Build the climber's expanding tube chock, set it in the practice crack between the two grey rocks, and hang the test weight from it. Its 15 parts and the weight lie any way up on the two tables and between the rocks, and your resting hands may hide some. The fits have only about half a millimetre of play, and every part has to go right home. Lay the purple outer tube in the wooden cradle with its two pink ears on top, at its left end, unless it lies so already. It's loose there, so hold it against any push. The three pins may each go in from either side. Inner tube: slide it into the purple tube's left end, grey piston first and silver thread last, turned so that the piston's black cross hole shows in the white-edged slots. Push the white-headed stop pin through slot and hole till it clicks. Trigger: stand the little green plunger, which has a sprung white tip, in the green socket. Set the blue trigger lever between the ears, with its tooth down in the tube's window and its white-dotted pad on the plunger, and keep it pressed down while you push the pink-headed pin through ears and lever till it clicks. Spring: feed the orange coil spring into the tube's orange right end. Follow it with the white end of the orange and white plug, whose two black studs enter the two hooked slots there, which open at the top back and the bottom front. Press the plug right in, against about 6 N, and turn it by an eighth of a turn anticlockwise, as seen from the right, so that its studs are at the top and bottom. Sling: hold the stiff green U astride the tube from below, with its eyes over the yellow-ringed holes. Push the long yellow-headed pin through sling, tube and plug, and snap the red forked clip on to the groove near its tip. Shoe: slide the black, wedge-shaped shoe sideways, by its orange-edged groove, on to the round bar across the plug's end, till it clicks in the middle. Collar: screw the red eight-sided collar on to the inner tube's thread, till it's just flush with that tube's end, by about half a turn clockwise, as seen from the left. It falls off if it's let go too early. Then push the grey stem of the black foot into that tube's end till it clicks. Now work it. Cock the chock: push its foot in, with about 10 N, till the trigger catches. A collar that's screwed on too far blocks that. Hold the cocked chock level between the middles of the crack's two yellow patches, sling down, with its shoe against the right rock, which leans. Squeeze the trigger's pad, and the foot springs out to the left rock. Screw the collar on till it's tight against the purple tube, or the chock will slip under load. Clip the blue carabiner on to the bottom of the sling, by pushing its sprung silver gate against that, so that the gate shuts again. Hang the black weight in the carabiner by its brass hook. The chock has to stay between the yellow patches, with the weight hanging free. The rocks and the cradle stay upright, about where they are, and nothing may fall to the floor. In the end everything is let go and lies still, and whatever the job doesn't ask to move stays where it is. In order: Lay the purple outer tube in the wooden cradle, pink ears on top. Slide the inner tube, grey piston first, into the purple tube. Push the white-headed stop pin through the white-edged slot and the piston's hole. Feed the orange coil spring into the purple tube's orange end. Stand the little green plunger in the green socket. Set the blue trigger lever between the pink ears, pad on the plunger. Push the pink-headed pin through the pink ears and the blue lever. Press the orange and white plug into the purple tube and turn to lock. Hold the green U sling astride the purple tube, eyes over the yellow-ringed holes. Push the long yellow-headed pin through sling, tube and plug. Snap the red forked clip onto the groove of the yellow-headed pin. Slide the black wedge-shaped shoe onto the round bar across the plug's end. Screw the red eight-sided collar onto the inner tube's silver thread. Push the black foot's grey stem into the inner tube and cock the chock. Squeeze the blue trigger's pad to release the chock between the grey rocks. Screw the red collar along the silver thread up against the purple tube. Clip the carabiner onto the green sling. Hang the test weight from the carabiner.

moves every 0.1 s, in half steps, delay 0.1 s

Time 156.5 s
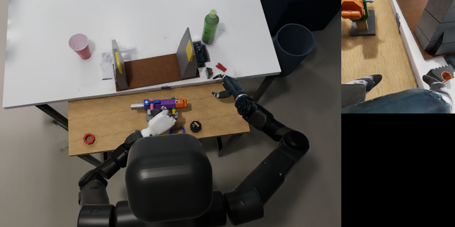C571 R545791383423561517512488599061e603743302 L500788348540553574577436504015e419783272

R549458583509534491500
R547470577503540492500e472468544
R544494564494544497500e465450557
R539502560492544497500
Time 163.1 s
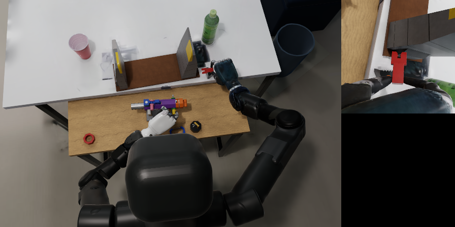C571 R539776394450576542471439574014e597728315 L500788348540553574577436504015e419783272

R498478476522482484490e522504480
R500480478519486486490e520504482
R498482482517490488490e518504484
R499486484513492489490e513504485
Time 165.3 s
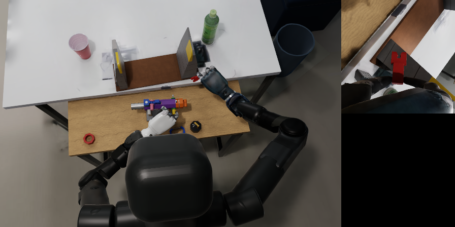C571 R525770382454570555432433529014e599735310 L500788348540553574577436504015e419783272

R432530458522476484490e476546498
R435526460521478486490e476546496
R441526463519480486490e476544494
R451524467517484488490e478538494
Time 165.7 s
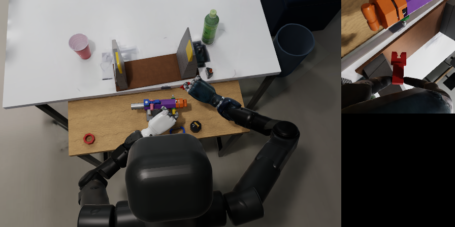C571 R513774374454566559420440505014e595742309 L500788348540553574577436504015e419783272

R460522472515488491490e482532494
R470516479511492493490e486526495
R481510488506496497490e490518497
R491504493e494508497
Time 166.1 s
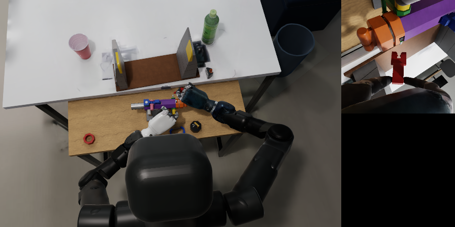C571 R507777370454562563416446492014e593748308 L500788348540553574577436504015e419783272

R494502495
R496502498
R496500500
R496500500
hold
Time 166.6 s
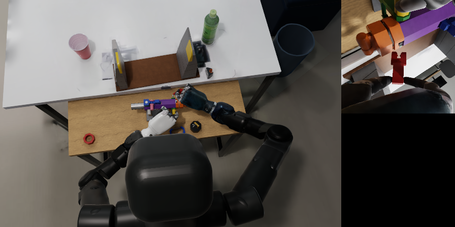C571 R506778369454562563416447492014e592749308 L500788348540553574577436504015e419783272

hold
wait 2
R500504498494496499490
R499508494488494501490
R496508496490496501490
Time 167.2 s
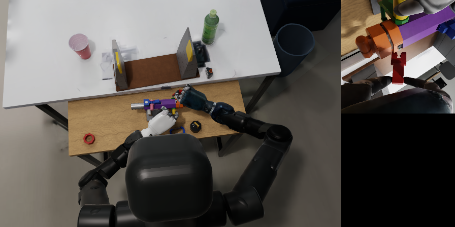C571 R505778368453564560416446492014e592749308 L500788348540553574577436504015e419783272

R494506497
R496504500e497514494
Re497514494
R500504500
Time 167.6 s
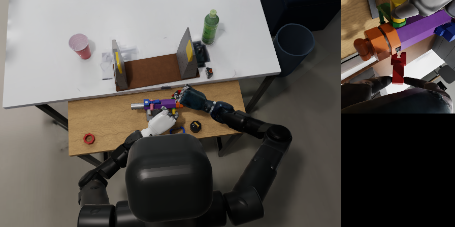C571 R504778368451565558417445492014e592749308 L500788348540553574577436504015e419783272

R500508498
R500504498
hold
hold
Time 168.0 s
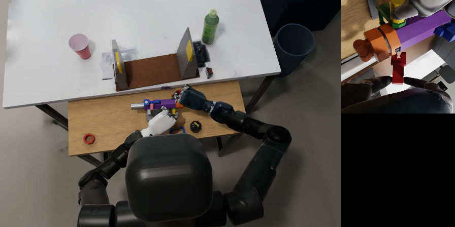C571 R504779368451565558417445492014e592750308 L500788348540553574577436504015e419783272

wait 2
R502502502
R502504504500502500490
R500506502
R496506498
R496506500
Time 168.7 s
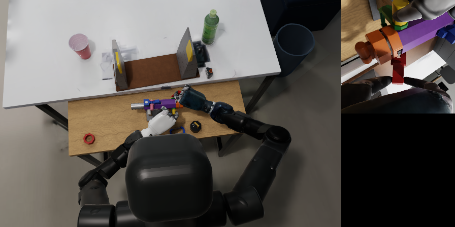C571 R504780368452566558416446493014e591751308 L500788348540553574577436504015e419783272

R496506500
R496506500e495518491
R496506500e493520489
R498508498
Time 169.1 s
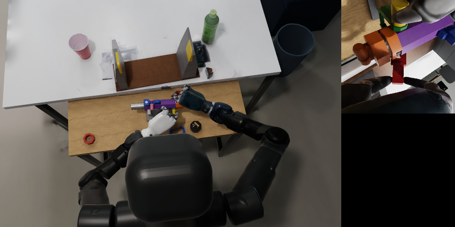C571 R504780368452565559416446492014e591752307 L500788348540553574577436504015e419783272

R498508496
hold
hold
hold
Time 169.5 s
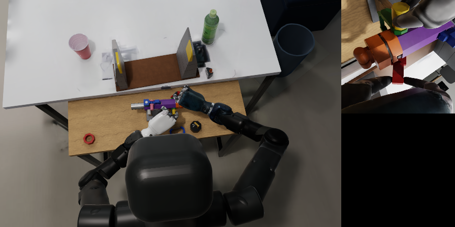C571 R503781368452566558417445493014e590754306 L500788348540553574577436504015e419783272

R494508499 L504496502
R488514499 L506492503
R486516497 L506490503
R486518495 L506490503
R491518493 L506490501
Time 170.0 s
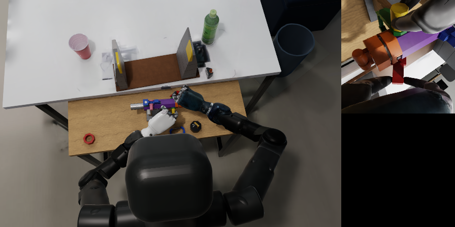C571 R502782369452564560417445493014e589755306 L499788349539554575577437506015e419783272

R493516491 L508490499
R501506494 L504494500
R506500497 L500496498
R508496499 L498500498
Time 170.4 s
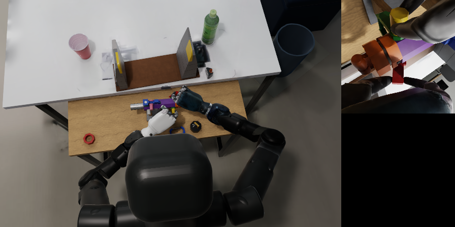C571 R502783369452565559417445493014e588755306 L499788349539554574577437506015e419783272

R508496499 L496500500
R506498501e505502494 L496500502
R506498501e503504494
hold
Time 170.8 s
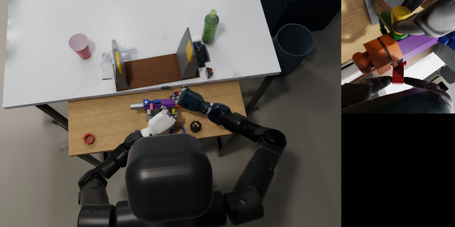C571 R502783368452566558417445493014e589755306 L500788348540554574577437504015e419783272

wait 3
R496502500500498500490 L504498500
R490504499500496502490 L508496499
R486506499502494502490 L508496499
R488506501 L508496499
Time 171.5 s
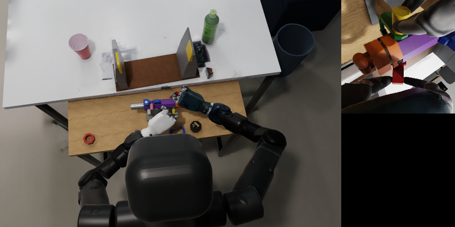C571 R502783368451565558417445492014e589756306 L500788348540554574577436504015e419783272

R488508499 L508492499
R488510497 L508490499
R490508495 L510490499
R493508493 L510490497
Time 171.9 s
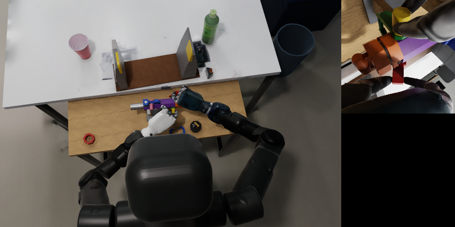C571 R502783369450564558418444491014e587756306 L499788349538554575577437507015e420783272

R492508495 L510490497
R492508495 L510490497
R493508493 L510490497
R493508493 L510490497
R492506495 L508492497
R493506493 L508492497
R493506493 L508492497
R493506493 L508492497
R495506493 L506494497
R493506493 L506494497
R495506493 L506494497
R495506493 L504494496
R495506493 L504496496
R495506493 L504496496
R495506493 L504496498
R495506493 L504496498
R495506493 L504496498
R495506493 L502498498
R495506493 L502498498
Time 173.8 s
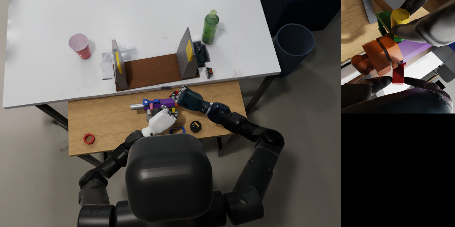C571 R501783369450564559418444491014e587756306 L500788349538554575577437506015e420783272

R494506495 L502498498
R495506493 L502498498
R495506493 L502498498
R495506493 L502498498
R494506495 L502498498
R498502496498500500519 L498502498
R502498498498500500519 L494504497
R506496501498500500510 L490508499
R506490501 L477518510498494502490
R504490500 L477516510498492502490
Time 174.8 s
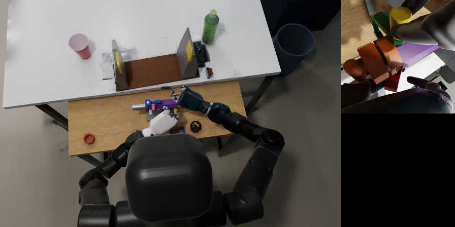C571 R502784369451565558417445492023e587756306 L502786347542552574577436502015e420783272

R504492502 L477516512496492502490
R502494502 L477518512496492504490
R502494502 L477518512496492504490
R500494502 L477518512496492504490
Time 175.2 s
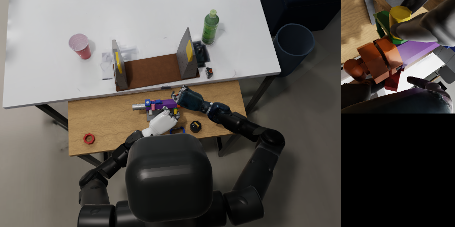C571 R502783369451565558417445491023e588756306 L502786347542552574576435502015e420783272

R502496502 L479518510496492504490
R502496502 L483516509496494504490
R502496502 L487512507
R502494502 L489510505
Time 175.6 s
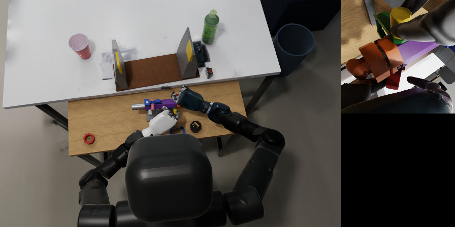C571 R502784369451565558417445492023e588756306 L501787347541552575577436503015e420783272

R502496502 L494508503
R500496502 L496504502
hold
hold
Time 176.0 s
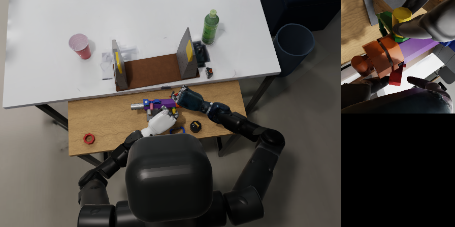C571 R502783369450565558417445492023e588756306 L500788348540553575577436504015e419783272

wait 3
R513486487500502500540
R529470472498504500540
R544464482486520503520
R553468497473534506506
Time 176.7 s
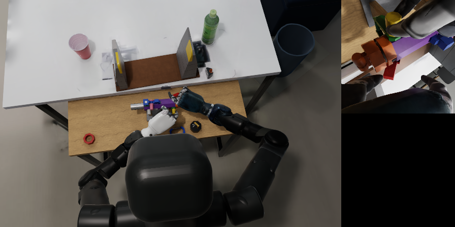C571 R503779366451566557418443495059e591754304 L500788348540553575577436504015e419783272

R554472507469538505500
R553480515468538503500
R558482529470538501500e510508483
R559482537474538502500e501512488
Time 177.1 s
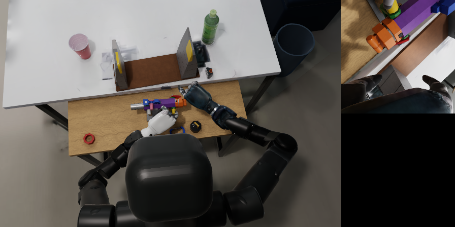C571 R514774369464577553423443530061e597753301 L500788348540553575577436504015e419783272

R559494539474538502500
R559502541474536502500
R558500551476534504500e483510509
R557498559477534506500e475516512
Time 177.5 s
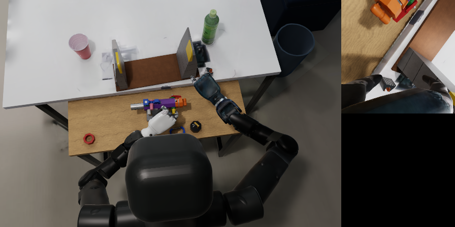C571 R526773377476586545436452559061e597753301 L500788348540553575577436504015e419783272

R551514555473532508500
R547524552471532507500
R547522560471532507500
R543520562471530509500e453504536
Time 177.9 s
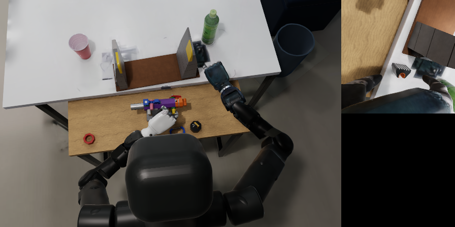C571 R538777387481593532454463581061e592754304 L500788348540553575577436504015e419783272

R527530559467528511500e438506541
R507544553463524515500
R478554540461516514500
R467550537463514513500
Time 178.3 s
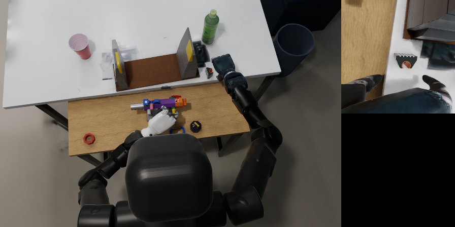C571 R545785397478597511474483595061e583753311 L500788348540553575577436504015e419783272

R466542525477508508500
R470536515490502503500
R482522504
R492512499
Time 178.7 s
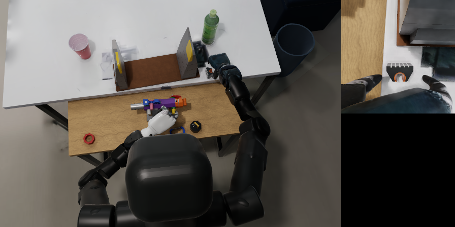C571 R541793401474597499479496598061e573751318 L500788348540553575577436504015e419783272

R496502500
hold
hold
R494512499
R490520499
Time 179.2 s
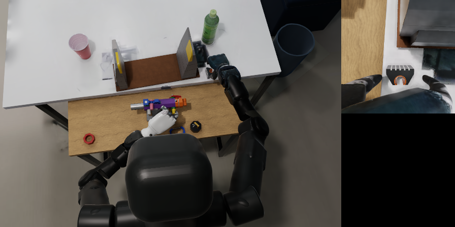C571 R541794401474596498480496598061e572752318 L500788348540553575577436504015e419783272

R490518497
R492518495
R496518498
R498520496
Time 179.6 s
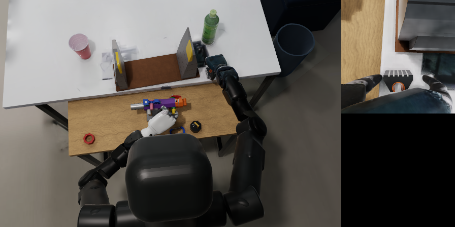C571 R539796402473596498479496598061e570752318 L500788348540553575577436504015e419783272

R498520496
R498520496
R498520496
R500514496
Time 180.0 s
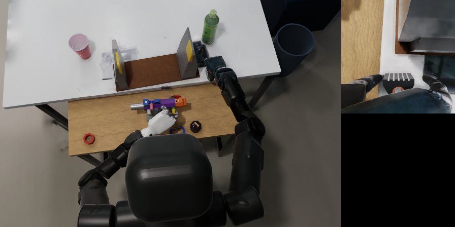C571 R538799401473596498479496598061e569753318 L500788348540553575577436504015e419783272

R500508498
R502506498
R502504498
R502504498
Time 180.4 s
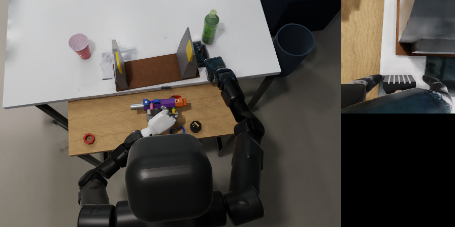C571 R538800401473596498479496598061e569754318 L500788348540553575577436504015e419783272

R502504498
R502504498
hold
R500500500500498500460
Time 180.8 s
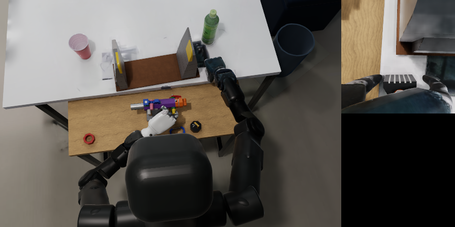C571 R538801401474596498479496598061e569754318 L500788348540553575577436504015e419783272

R500500500500498500460
R502500500500500500460
R502500500500500500461
R502500500500500500461
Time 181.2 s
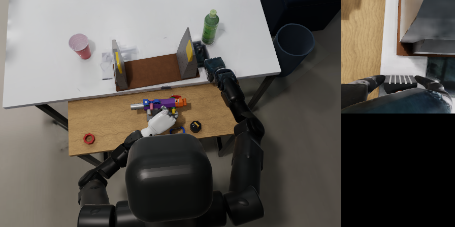C571 R538801401474596498478496598043e569754318 L500788348540553575577436504015e419783272

R502500500500500500461
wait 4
R502474498
R507448495
R519444464502504500490
R530452432502506498490
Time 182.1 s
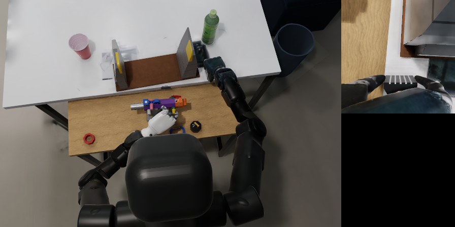C571 R537796399474596497478497597043e572754316 L500788348540553575577436504015e419783272

R548502414502506496490
R560546413503510494490e550566412
R560580417498510496490e526576408
R542602417494508499490
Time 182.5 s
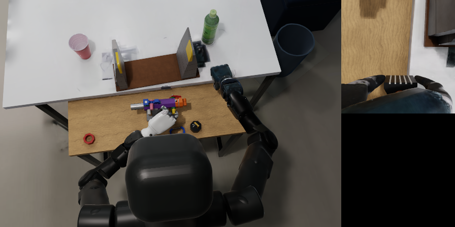C571 R545794386477597503482493598043e582760306 L500788348540553575577436504015e419783272

R522594438492506499490
R510574461494504499490
R501538484e480530476
R499514492e481520486
